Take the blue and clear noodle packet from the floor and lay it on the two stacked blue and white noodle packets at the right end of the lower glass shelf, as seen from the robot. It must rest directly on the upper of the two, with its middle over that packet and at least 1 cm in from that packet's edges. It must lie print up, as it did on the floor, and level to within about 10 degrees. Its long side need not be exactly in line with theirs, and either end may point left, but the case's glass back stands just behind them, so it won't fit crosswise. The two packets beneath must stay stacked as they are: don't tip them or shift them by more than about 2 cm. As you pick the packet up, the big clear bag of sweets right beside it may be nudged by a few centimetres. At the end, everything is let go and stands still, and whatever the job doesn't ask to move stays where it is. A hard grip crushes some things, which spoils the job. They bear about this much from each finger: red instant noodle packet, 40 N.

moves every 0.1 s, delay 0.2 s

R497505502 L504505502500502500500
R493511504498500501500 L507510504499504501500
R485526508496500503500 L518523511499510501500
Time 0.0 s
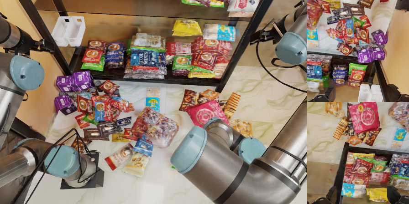C560 R611630399498586551400501494088 L394633387496587549400500493088

R477539513495499504500 L527534516498515502500
R467558518492499506500 L539550523497521503500
R458572523491499508500 L548562528496526504500
R450585526489499509500 L557575533495531505500
R444595529488499510500 L563583536495534505500
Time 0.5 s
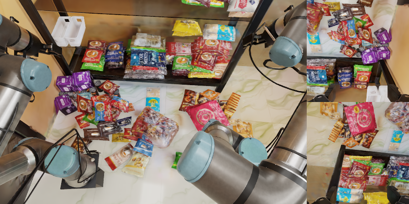C560 R606638401495588547400498493088 L400640391500588548400498504088

R440601530487499510500 L567590538494536505500
R438605530487499510500 L569593538494537505500
R437607530487499510500 L570596538494537505500
R436609529487499510500 L570597538494537505500
R436610529487499510500 L570599537495537505500
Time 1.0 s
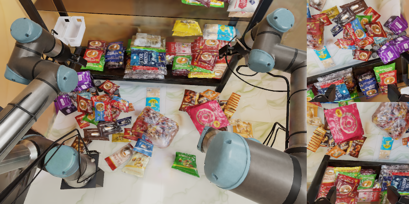C560 R590666410485592536401487493088 L418665402511591541408495538088

R436610528488499509500 L570600537495537505500
R436610528488499509500 L569601536495536505500
R437611527488499509500 L569602535495535505500
R437611527489499509500 L568604534495534505500
R437612526489499509500 L568604534495534505500
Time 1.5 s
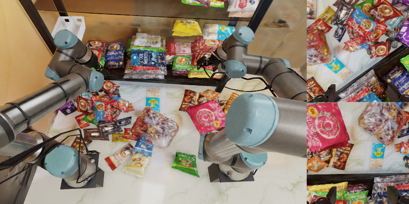C560 R573695419476594525403477495088 L437691413519593530426493567088

R438612525490499508500 L567605533495533504500
R438612526490499508500 L566606533495532504500
R439613525491499507500 L565608532495531504500
R439613524491499507500 L564610531496530504500
R440612523492499506500 L562610529496528504500
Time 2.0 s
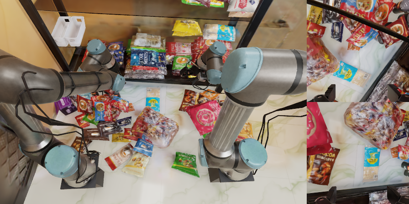C560 R552732428467594512406467497088 L459725425523596516458495590088

R442611522493499506500 L560610527496526503500
R446605520494499505500 L555605523497523503500
R449600518494500505500 L551600520497521503500
R456588514495500504500 L543589516498517502500
R461577512496500503500 L537579513498514502500
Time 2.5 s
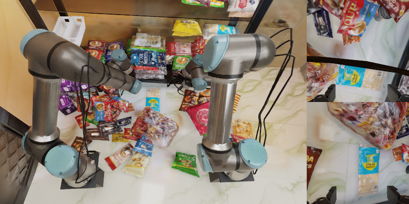C560 R536761434461592505408461499088 L475754434523597506483498598088

R470560509497500502500 L528561510498510501500
R478545506 L521547507499507501500
R486529504 L514530504499505500500
R491517502 L508518502
R495509501 L505510501
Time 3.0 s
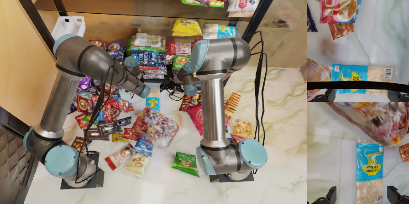C560 R524786438458591501409458501088 L487779438521598500498500600088

R497505500 L503505501
R498503500 L502503501
R499502500
hold
hold
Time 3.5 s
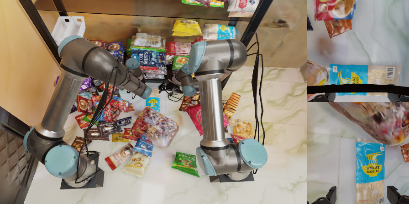C560 R523789439458591500409458501088 L489783439521598500501500600088

hold
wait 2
R502500500500500501460 L497503501500500501472
R504501499500500501460 L495508502500500501472
R509502498500501500460 L490519505500500501472
R514505497 L486529507
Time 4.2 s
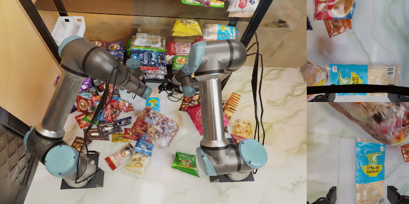C560 R522789439458591500409458501088 L489783439521598500501500600087

R519507495500502500460 L485539509500501500489
R523509495500503500460 L484546510
R526512494500503500460 L486551509
R528513493500504500460 L488554508
R528516493500504500460 L491554506
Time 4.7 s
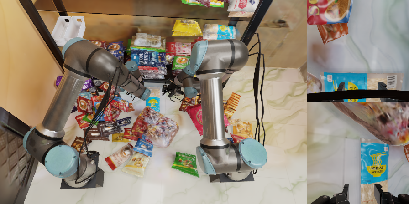C560 R527791438458591501409458502047 L485792441521598499501500600060

R528518493500504500465 L494552505
R527520493500503500480 L499543503
R526522494500503500490 L502534502
R523524494500503500493 L511522501500502500500
R521526495 L519513501500505500500
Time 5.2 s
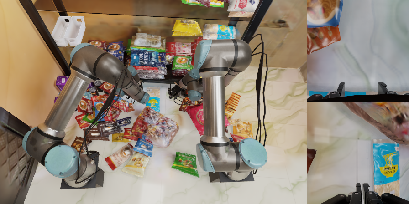C560 R535795436458591503410458506005 L483807443521598499502500600060

R517528495 L528507500500507500500
R514529496 L533504498500508500500
R510528497500501500500 L536502495500506500500
R507526498 L538502493500504500500
R504523499 L538501491
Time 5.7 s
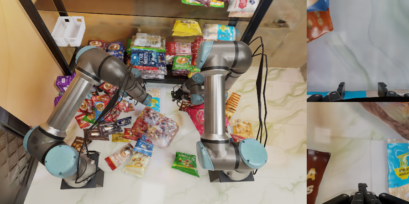C560 R540802435458591504410458508000 L488811443521598499506500600060

R502521499 L538501490
R501516500 L537501490
R501512500 L536501490
R497508501 L532501491
R494504501 L529501491
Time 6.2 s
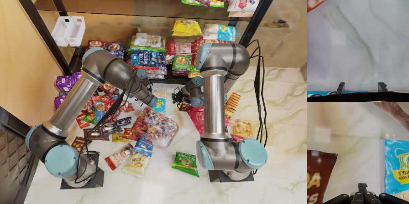C560 R542810434458591504410458508000 L500811441521598498509500600060

R491502501 L523501493
R489501501 L518501495
R490501501 L513501496
R491500501 L510501498
R494500501 L506501498
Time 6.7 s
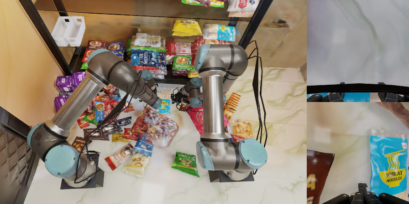C560 R540811435458591504410458508000 L509811439521598498509500600060

R496500500 L504501499
R498500500 L502500499
L502500499
hold
hold
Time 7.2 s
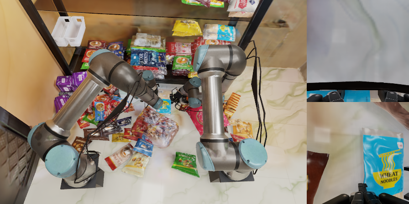C560 R538812435458591504410458508000 L510811438521598498509500600060

hold
R498499500
R497497500 L502500500
R497494500 L501499500
R496490500 L500499499
R495486499500501502500 L499499499
R495483499500500504500 L498499499
R494482499501500508500 L498499498
R493481499501500511500 L497499499
R494482500501500513514 L498499499
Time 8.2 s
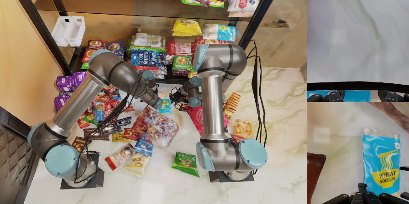C560 R537810434458591504410458509000 L510811438520598498509500600060

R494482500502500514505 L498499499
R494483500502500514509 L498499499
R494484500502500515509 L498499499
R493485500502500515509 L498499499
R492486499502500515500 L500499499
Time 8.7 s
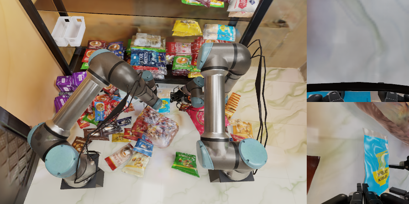C560 R536805434448585505415447508005 L508812438520598498509500600060

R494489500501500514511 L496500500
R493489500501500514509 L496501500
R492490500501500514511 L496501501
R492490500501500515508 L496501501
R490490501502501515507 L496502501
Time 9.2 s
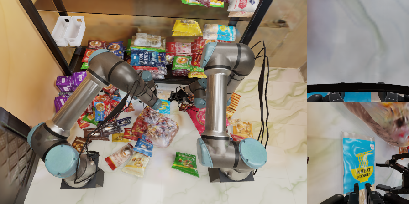C560 R533800434434575506426434507014 L508812437521598498509500600060

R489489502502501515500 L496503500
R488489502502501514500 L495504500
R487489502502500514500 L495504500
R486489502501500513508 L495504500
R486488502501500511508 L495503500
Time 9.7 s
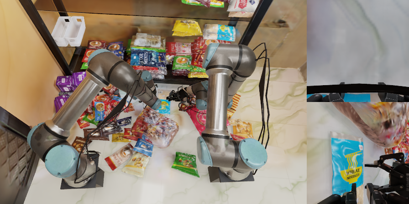C560 R529797434423564507437423506022 L507812438521598498509500600060

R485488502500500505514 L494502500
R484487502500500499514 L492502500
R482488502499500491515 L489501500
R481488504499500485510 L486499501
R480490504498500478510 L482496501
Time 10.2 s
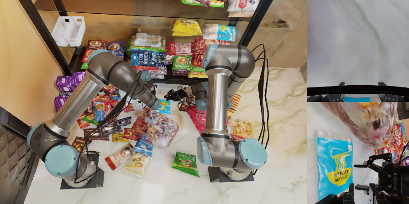C560 R525794434418557507443418506031 L506813438521598498509500600060

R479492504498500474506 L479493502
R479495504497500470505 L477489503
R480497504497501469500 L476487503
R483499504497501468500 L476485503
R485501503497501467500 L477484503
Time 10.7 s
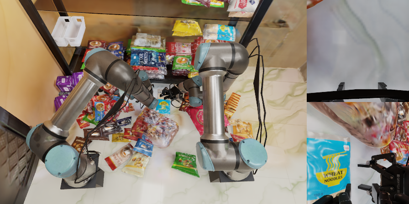C560 R519792435430572506429430507041 L501812438521598498509500600060

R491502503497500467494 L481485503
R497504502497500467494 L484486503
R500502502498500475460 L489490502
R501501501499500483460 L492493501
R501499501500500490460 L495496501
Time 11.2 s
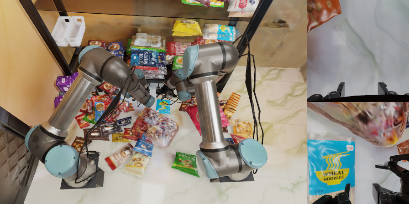C560 R514793435461592503408461509041 L494808439521598498509500600060

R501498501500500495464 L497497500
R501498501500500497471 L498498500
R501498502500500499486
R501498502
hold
